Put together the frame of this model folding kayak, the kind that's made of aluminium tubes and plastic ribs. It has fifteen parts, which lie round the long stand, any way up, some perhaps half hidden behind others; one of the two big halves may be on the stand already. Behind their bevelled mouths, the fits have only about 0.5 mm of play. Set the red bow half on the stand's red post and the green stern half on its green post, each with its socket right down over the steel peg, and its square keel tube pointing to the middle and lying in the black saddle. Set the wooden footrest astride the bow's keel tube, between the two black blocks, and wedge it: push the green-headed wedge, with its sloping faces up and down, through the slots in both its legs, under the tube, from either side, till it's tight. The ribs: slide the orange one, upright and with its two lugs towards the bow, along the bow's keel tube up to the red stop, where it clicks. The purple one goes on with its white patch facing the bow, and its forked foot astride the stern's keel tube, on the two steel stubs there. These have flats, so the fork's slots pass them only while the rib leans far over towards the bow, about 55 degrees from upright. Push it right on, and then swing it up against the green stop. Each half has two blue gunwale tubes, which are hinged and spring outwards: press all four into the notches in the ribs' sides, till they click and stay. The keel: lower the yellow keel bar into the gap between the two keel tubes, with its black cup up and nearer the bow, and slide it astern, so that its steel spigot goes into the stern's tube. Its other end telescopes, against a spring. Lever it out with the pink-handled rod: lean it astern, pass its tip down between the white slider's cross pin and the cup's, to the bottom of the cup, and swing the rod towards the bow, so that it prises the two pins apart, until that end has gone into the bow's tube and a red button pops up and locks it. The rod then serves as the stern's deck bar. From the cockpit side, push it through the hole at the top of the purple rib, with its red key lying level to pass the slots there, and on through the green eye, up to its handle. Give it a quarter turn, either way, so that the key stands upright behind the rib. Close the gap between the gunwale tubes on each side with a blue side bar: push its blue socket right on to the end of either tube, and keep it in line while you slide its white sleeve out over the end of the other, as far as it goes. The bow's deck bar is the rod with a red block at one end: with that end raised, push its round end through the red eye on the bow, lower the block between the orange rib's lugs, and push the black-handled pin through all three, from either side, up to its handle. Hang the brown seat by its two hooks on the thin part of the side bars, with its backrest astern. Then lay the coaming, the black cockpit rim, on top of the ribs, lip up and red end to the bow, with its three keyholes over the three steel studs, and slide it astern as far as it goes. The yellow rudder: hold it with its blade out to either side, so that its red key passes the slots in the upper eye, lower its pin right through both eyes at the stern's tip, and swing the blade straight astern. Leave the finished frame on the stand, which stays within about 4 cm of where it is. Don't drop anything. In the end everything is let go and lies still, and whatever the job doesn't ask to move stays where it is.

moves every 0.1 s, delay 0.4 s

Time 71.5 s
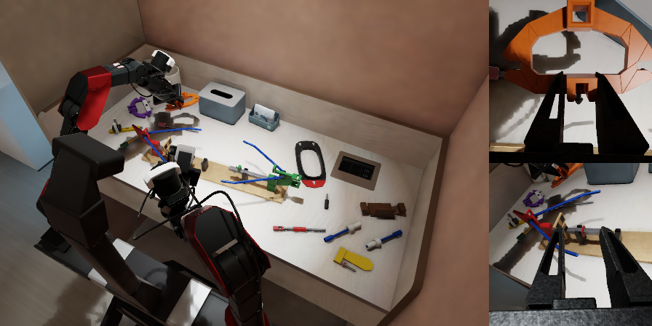C549 R457663403491516598594533503028 L442686487536580547592460499022

L510479468491490488490
L510479468491491488490
L509482469490491488490
L508484469489490489490
L507485468489490489490
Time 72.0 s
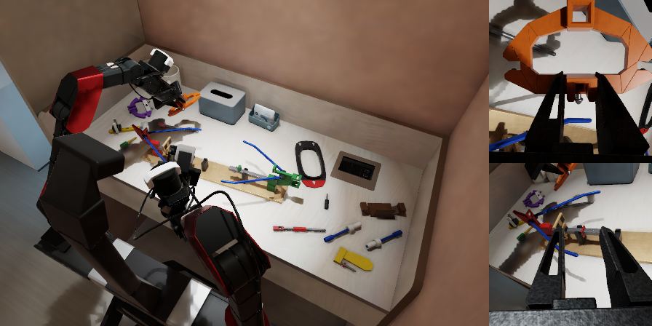C549 R457663403491516598594533503028 L446679475543579544581445520022

L507485468489491489490
L505486468489491490490
L504486468488490490490
L504487468487490491490
L504488469487491492490
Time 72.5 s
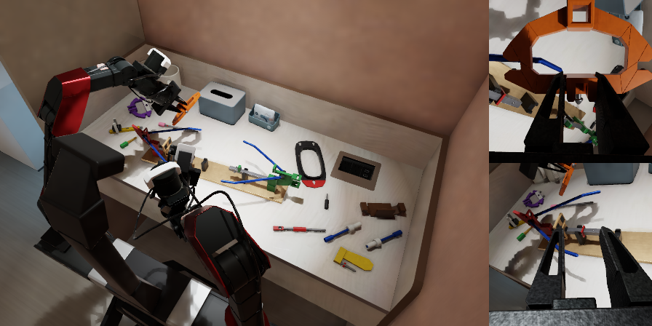C549 R457663403491516598594533503028 L450672460551578537563437546022

L504491471487491492490
L503493471487491492490
L502494471486491493490
L503493472486491493490
L502494472486491494490
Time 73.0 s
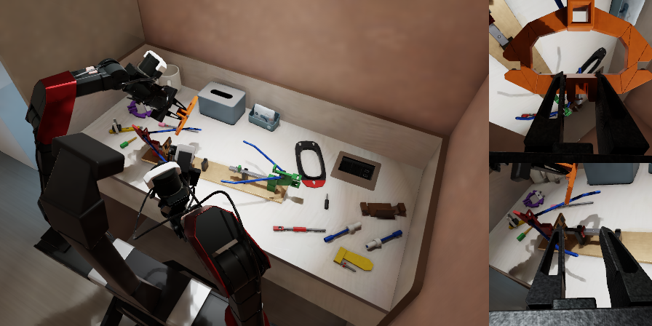C549 R457663403491516598594533503028 L453667446557577529541443571022

L501494471486491495490
L500495473486491495490
L500495477488493496490
L499496482491495497490
L499496485493495497490
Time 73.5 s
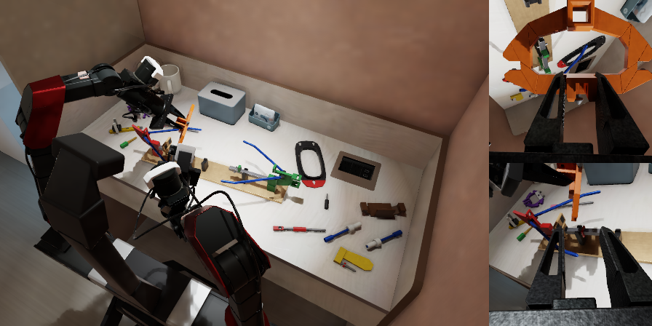C549 R457663403491516598594533503028 L454665433561576520520460590022

L499496487494496498490
L500496489495497498490
L500497490495497498490
L499497491496498498490
L499497491496498499490
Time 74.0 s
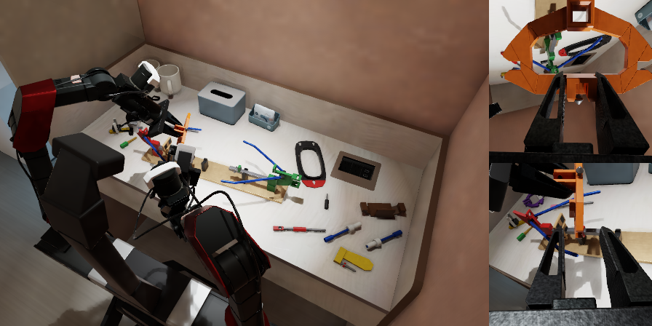C549 R457663403491516598594533503028 L454665425563576514508476597022

L499496491495497498490
L499497493497498499490
L499497496
L500498498
L500498499
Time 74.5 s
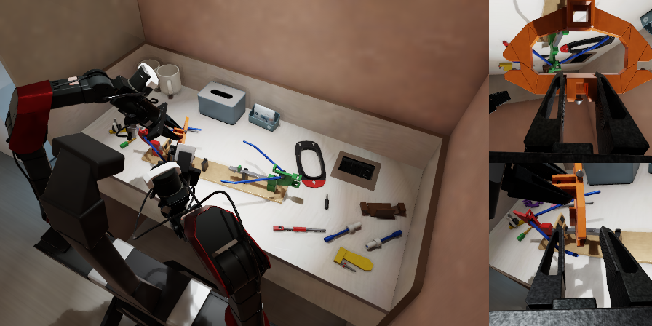C549 R457663403491516598594533503028 L454664421564576511503484599022

L500498499
L500498499
hold
hold
hold
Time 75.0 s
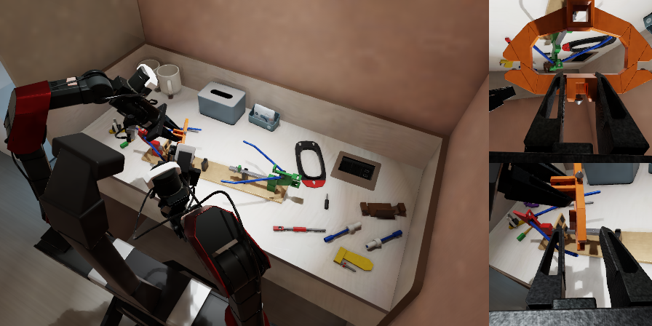C549 R457663403491516598594533503028 L454664420564576510502485599022

R499504507
R499506512
R499507510
R499506509
R498504509
R499504510500500499495
R499504507499500499495
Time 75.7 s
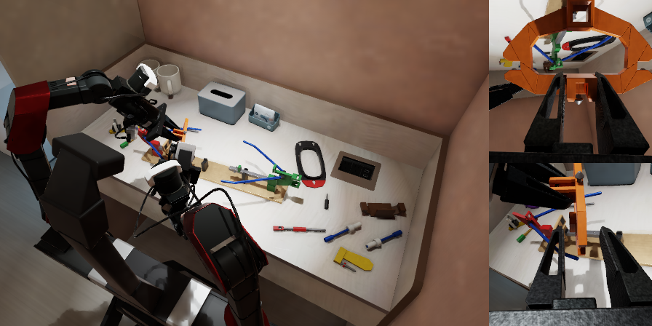C549 R457664406491517598594533503028 L454664420564576510502485599022

R499503507
R499502507
R500504507
R500504505
R500503505
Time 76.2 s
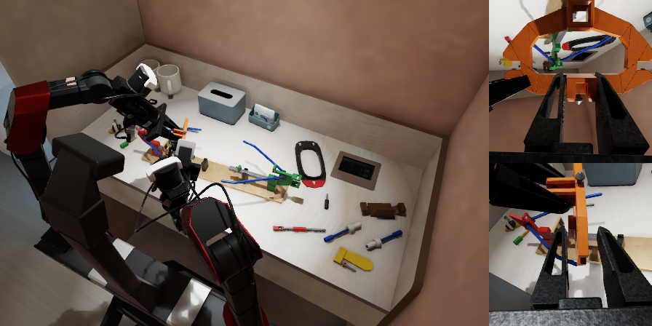C549 R456665409491516598594533503023 L454664420564576510502485599022

R499501503
hold
hold
hold
R500502500
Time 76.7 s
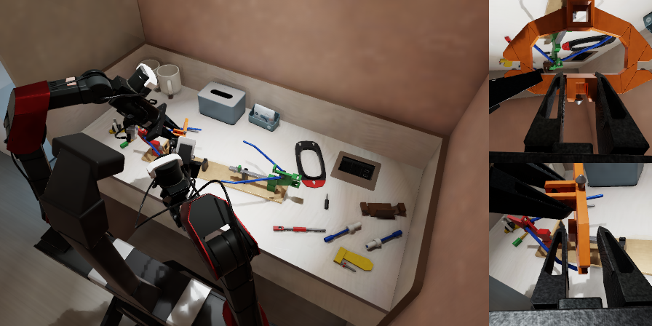C549 R456666412491517598594533503023 L454664420565576510502485599022

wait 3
R500501500500499500476
R500501500500500500476
R501500500500500500490
R500499500500500500492
R500499500501500500492
R500499500501500500492
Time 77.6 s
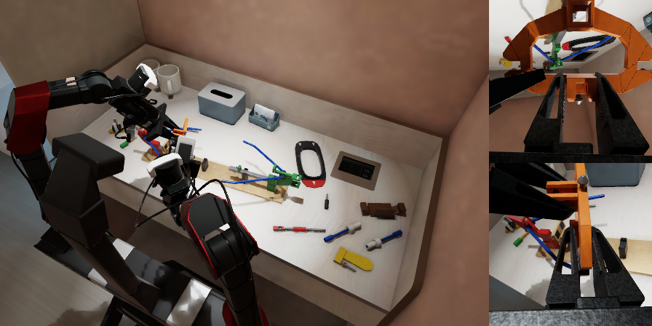C549 R456666412491517598594533503009 L454664420564576511502485599022

hold
hold
hold
hold
L500501500500500500514
L500501500500500500512
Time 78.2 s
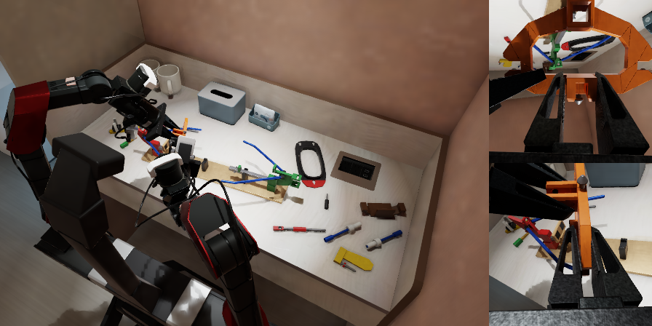C549 R456666412491516598594533503008 L454664420564576511502484599022

L500501500500500500510
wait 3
L494490500
L488481500500501499500
L482476504503502499500
L478479508505501501500
L476488515509502505500
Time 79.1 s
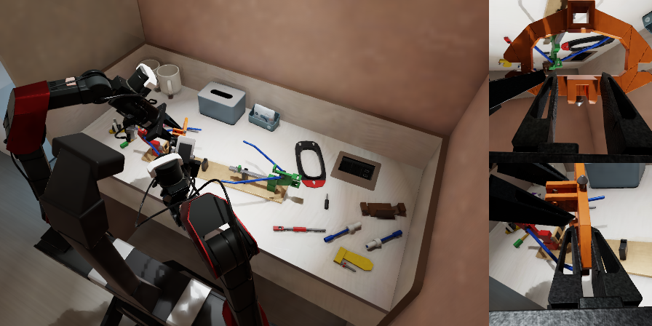C549 R456665412491516598594533504008 L454663420564576510502485599033

L475495522512504507500
R502508505497504496492 L474503527514504509500
R504516510494508492492 L473508529514505510500
R501514509495506494492 L483505518508503506500
R501514511495507494492 L482506519509502506500
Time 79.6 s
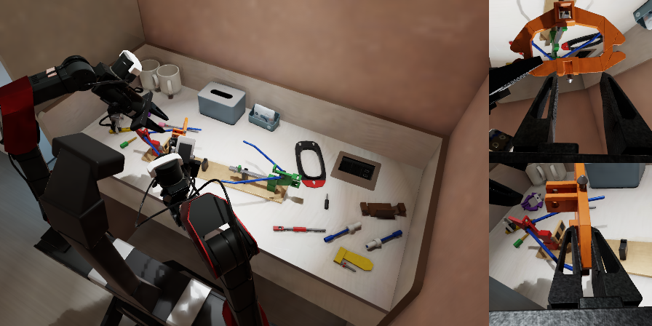C549 R456665412491516598594533504008 L443656424561578515510474596033

R505517515493510491492 L478506524514505508500
R502511512495506494492 L484504518509502506500
R501514512495507494492 L484505518509502506500
R505518515493511491492 L479507524513506508500
R502512512495507494492 L482506518508502506500
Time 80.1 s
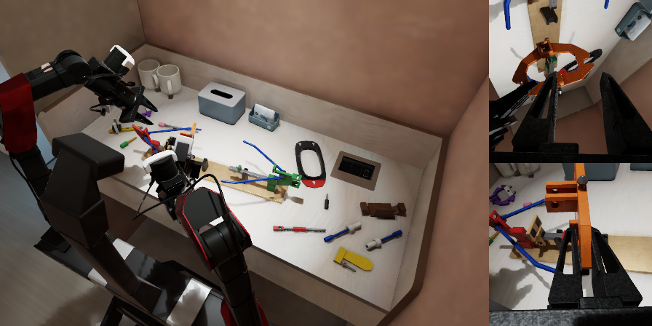C549 R459672417509525596597520486008 L433659435552581527524456586033

R499516511495506494492 L482505518509502506500
R500519513495508493492 L478506523513506508500
R498513510497505496492 L482505518509502506500
R495516507497502497492 L482506518509501506500
R494517506497503497492 L479506523513506508500
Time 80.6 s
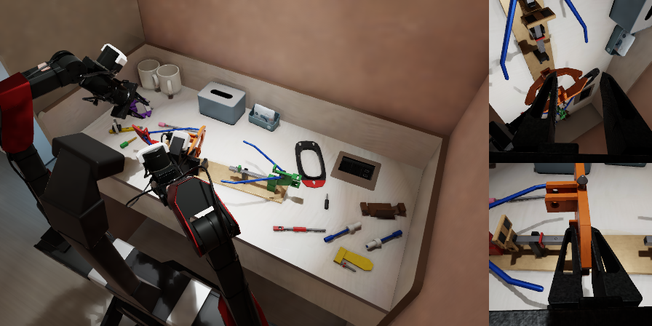C549 R461679422525532591596506472008 L425661444546581537535445576033

R494510505 L482505517508502506500
R494507504 L483506516508501505500
R496505502500500500492 L483505518510504507500
R496504501 L481506518509503507500
R497502501 L485505515508502505500
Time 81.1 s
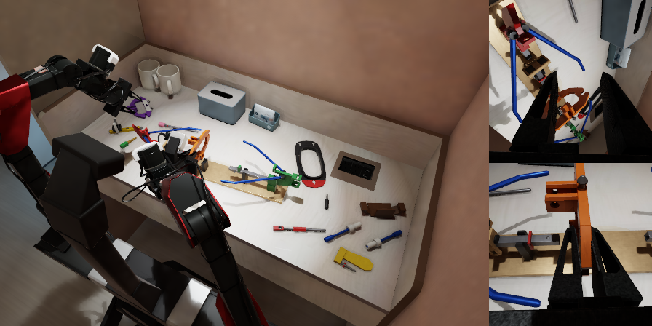C549 R460685426533534588594500465008 L416663454539578549547437562033

R498500500 L487504512507502504500
L488503510505501504500
L490502509504501503500
L492502508504501502500
L494502506503500502500
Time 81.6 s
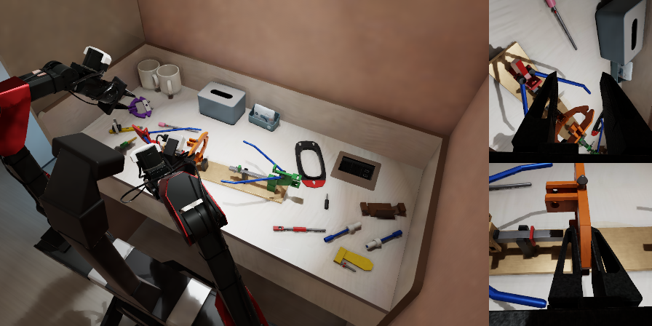C549 R459687427533534588594499465008 L409666461536573558557434548033

L494502505502501502500
L494502506503501502500
L493502506503501502500
L495501504
L497500502
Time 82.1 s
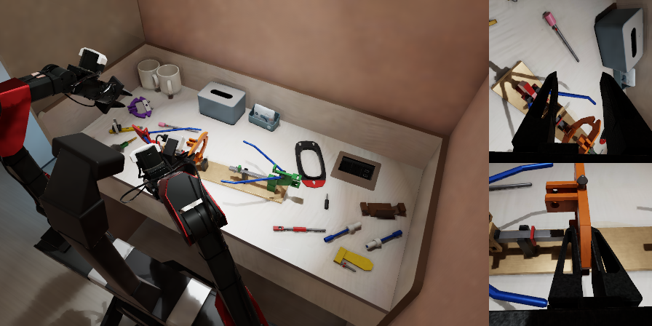C549 R459687427533534588594499465008 L406666464534571561561433544033

hold
hold
hold
R499503501501499500492
R499506501
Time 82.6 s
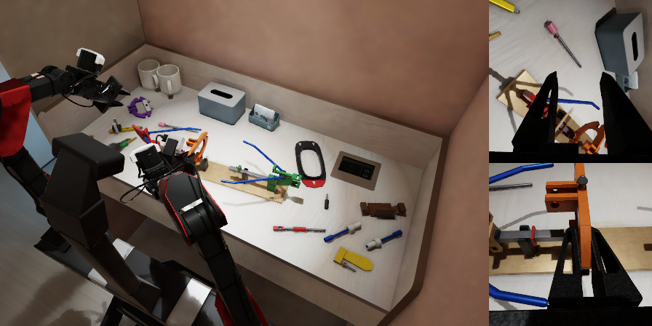C549 R459687427533534588594500465008 L404667466533570563562434541033

R500507499
R500508499
R500508500500499499492
R499506500
R499506500
R497503501
R497502501
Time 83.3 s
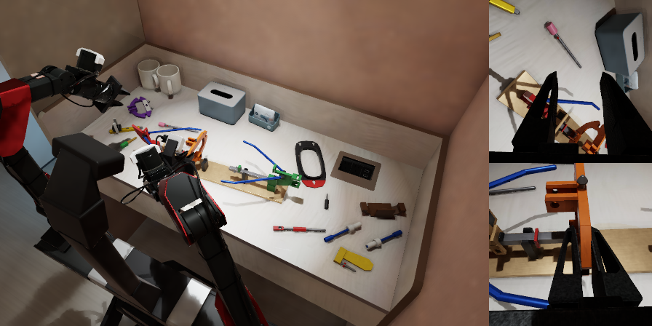C549 R458688427532532589594502466008 L404667466533570563563434541033

R497502501
R496501501
R495502501
R494502501
R492502502
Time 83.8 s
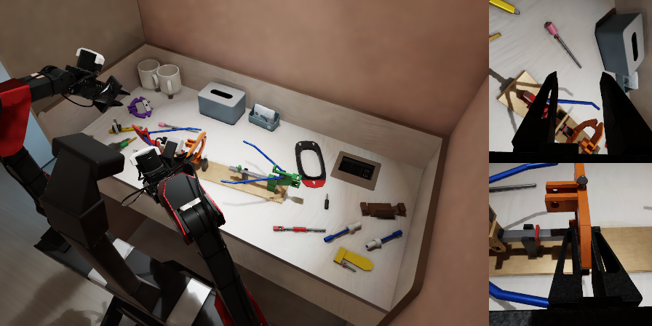C549 R457689427532532589594501466008 L404667466533570563563434541033

R490501502
R488501503
R486501503500498502492
R484502504500497503492
R500500500500500500492
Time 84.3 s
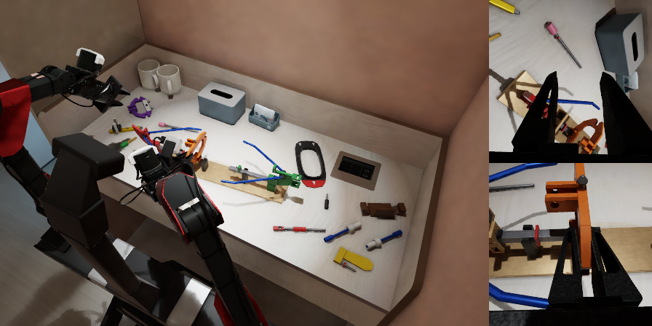C549 R457689428535532588593498464008 L404667466533570563563434541033

R500500500
hold
hold
hold
R501500499500498501492
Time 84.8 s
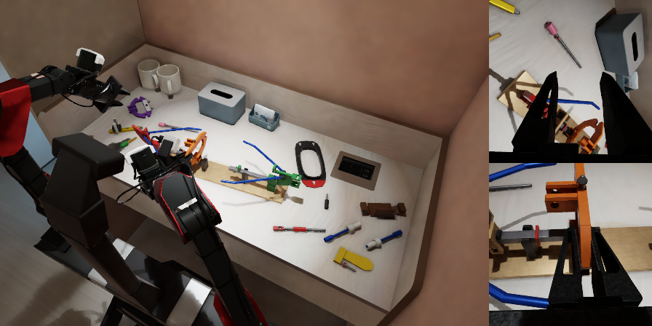C549 R457689428537532587592497462008 L404667466533570563563434541033

R504500498500497503492
R506499497500497504492
R507498497500498502492
R506497498
R505497500
R504498500
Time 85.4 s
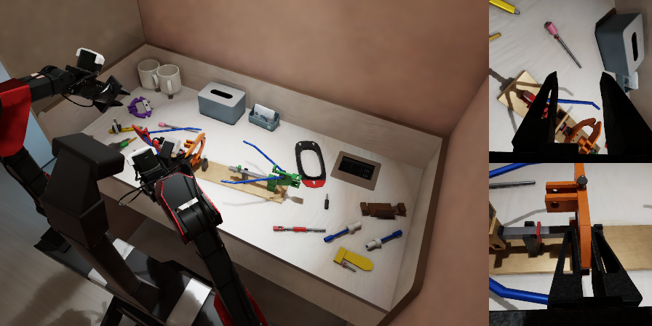C549 R456690428533533589594499465008 L404667466533570563563434541033

R503498500
R502499500
hold
hold
hold
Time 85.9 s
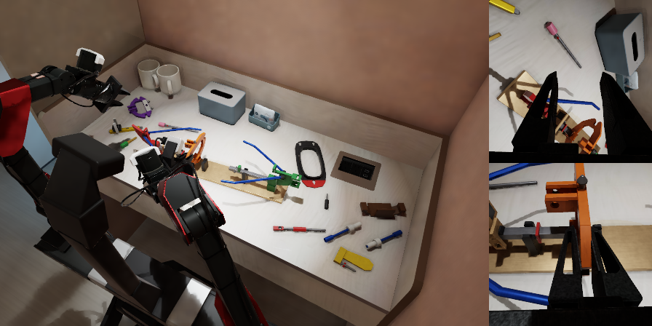C549 R457689427531533589594501467008 L404667466533570563563434541033

hold
hold
R501503499
R502506498499501500492
R502504499
R501502500
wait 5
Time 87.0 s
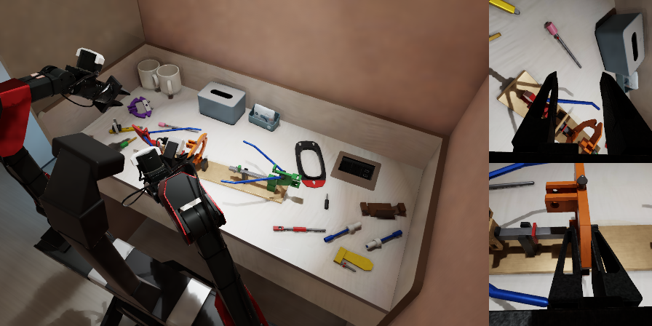C549 R458690427532533589594501466008 L404667466533570563563434541033

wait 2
R497501500
R495501500499499500492
R494500501
R494498502
R493498502
R493500501
R493500501
R493500501
R492499502
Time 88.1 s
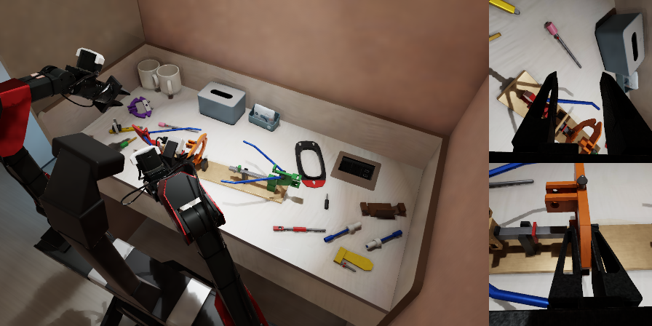C549 R457690427532534588594500465008 L404667466533570563563434541033

R490500502
R488500502
R487500503
R485500504502498502492
R483500505502497503492
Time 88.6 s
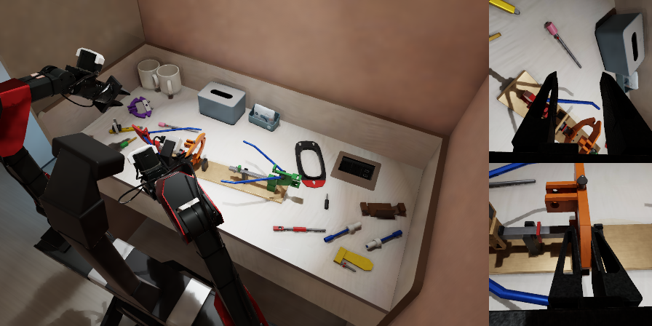C549 R456690428534534588594499465008 L404667466533570563563434541033

R500500500500500500492
R500500500
hold
R497500501
R499499499502497502492
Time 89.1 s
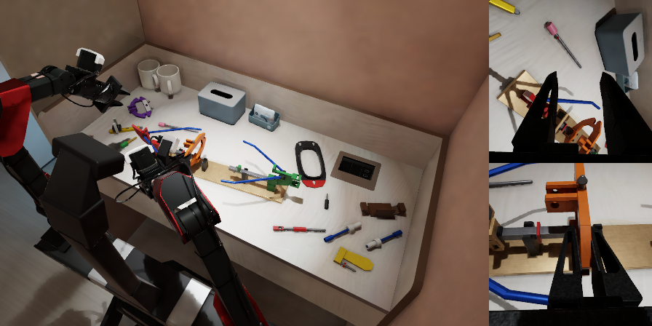C549 R456690428537533587592496462008 L404667466533570563563434541033

R501499497503495504492
R500499498502496504492
R499498499
hold
R499498500
R499498500
R499498500
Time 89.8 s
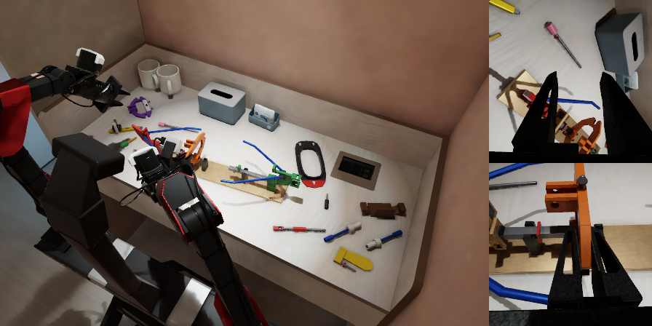C549 R456690428533532589594500465008 L404667466533570563563434541033

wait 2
R497499500
R494499501
R495501501
R496502501
R498502500
R498501500
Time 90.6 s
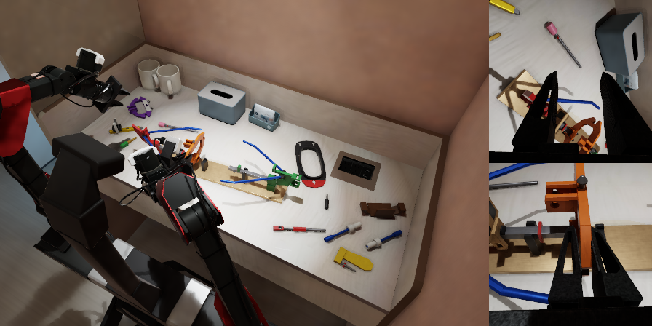C549 R456690428532533589594500466008 L404667466533570563563434541033

R499501500
R499502500
hold
hold
R497500501
R494500502
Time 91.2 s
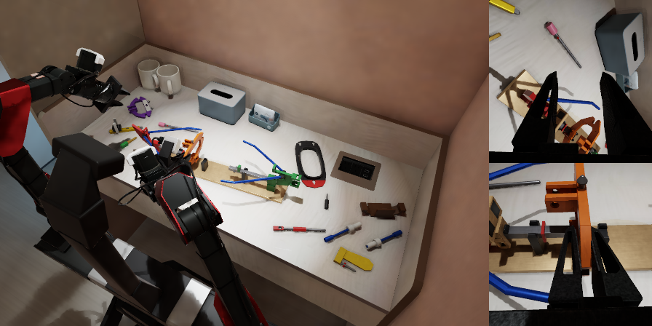C549 R455690428532533589594500466008 L404667466533570563563434541033

R493500502
R494500502
R495501502
R494501502
R493500502
R492499502
R490499503
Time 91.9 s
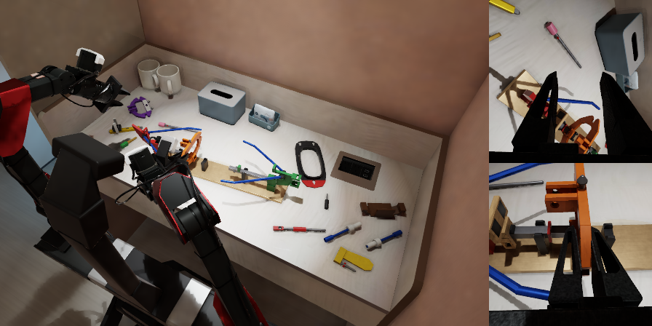C549 R453690429533532589594500465008 L404667466533570563563434541033

R491499503
R492500502
R493501502
R493500502
R493500502
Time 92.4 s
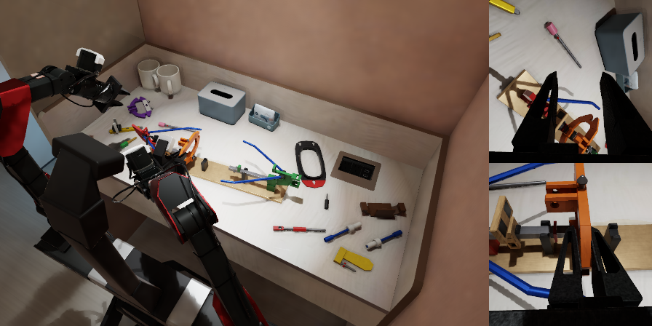C549 R451690430533532589594500465008 L404667466533570563563434541033

R494500502
R494500502
R495500502
R496500501
R495500501
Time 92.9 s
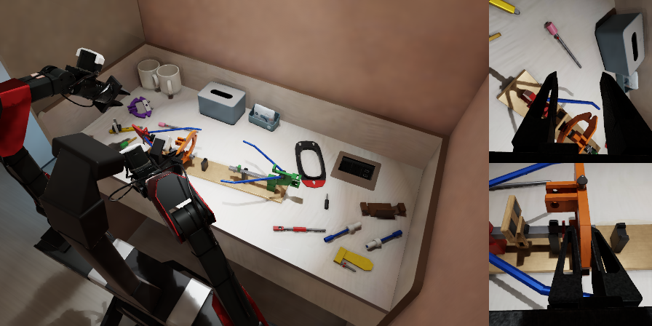C549 R449690430533532589594500465008 L404667466533570563563434541033

R494500502
R495500501
R495499501
R495499501
R495499501
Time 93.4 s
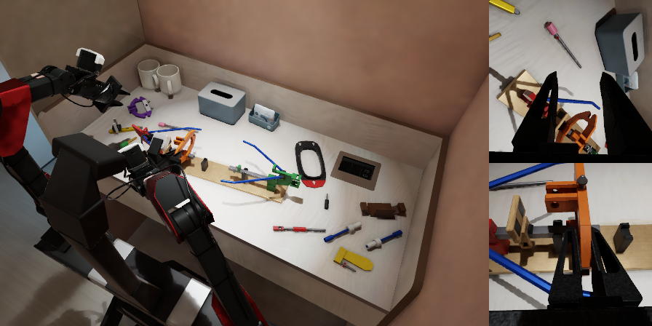C549 R448690431534532588594499465008 L404667466533570563563434541033

R495499501
R495499501
R495499501
R495499501
R495499501500499502514 L506506496494497501540
R495499501500499502512 L512513491488494502540
R494496491500499500509 L519516488484494502540
R497494481 L520517488483493502535
R501486478500501500500 L520516488483493502522
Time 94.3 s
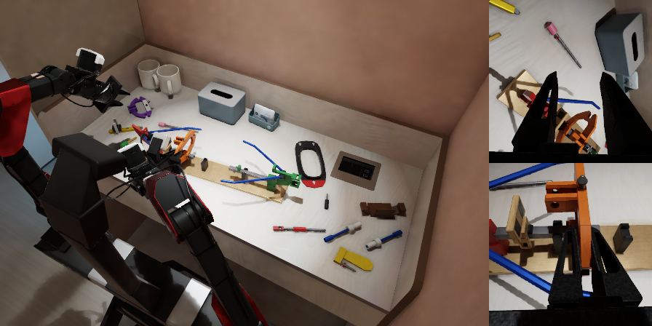C549 R447690431533533588594500465010 L404667465532572562561434544047

R508478480500503500500 L520516487482494501509
R524475490501505500500 L518514489484494501500
R534476498501507501500 L515512491487495501500
R539479501501508501500 L514511492489496501500
R541479502501508500500 L513510492489496501500
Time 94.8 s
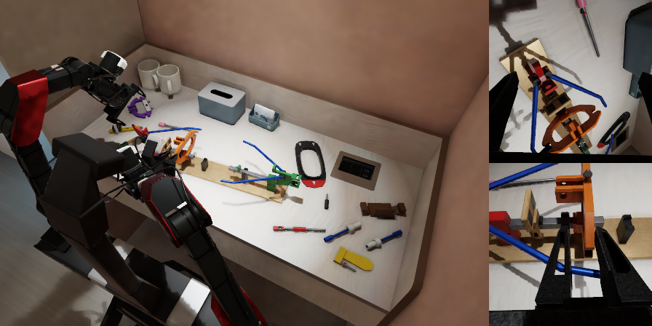C549 R445685425532532589594503465019 L413675459524588542554453569100

R541480501501508500500 L513511491488496501500
R543481501501508500500 L513511492488495501500
R531488500501506500500 L509507495493497501500
R531488498501506500500 L509507495493497501500
R535486497501507500500 L510508492490496501500
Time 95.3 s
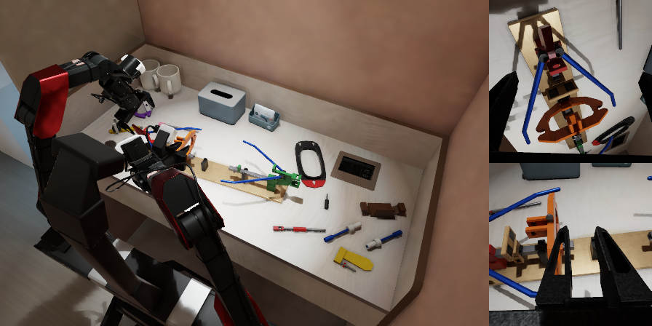C549 R457676425538531587591506458019 L418680455520594526548468581100

R542482497501508500500 L512511492489496501500
R532486497501506500500 L509509495493497501500
R531487495501506500500 L508507495493497501500
R535487494501507500500 L509506493492497501500
R542483493501508500500 L510508493491497501500
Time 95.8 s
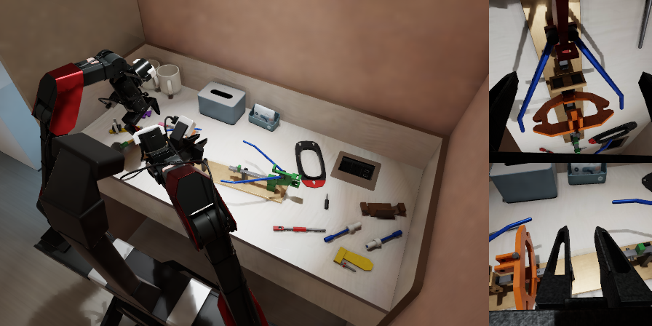C549 R472667425546528584586510450019 L423685451518598509541484590100

R532487494501506500500 L507507495494498501500
R531488492501506500500 L505505497496498501500
R535488490501507500500 L504503497496498500500
R541485488501509501500 L505503497496499500500
R531487491501507501500 L503503498
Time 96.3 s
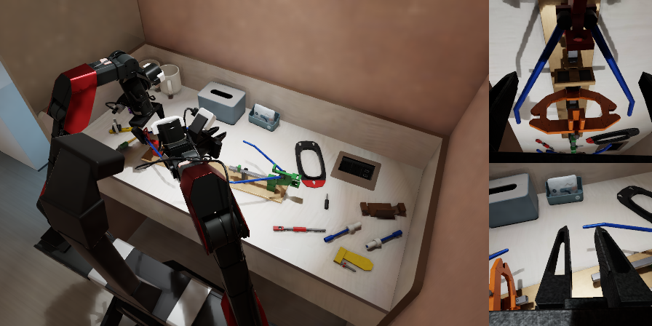C549 R484661424551526582582513444019 L427688449517599499537495593100

R530488489501506500500 L502502499
R534488486501507500500 L502501499
R540485483502509500500 L502501499
R529488487501506500500 L501501499
R529490486501506500500
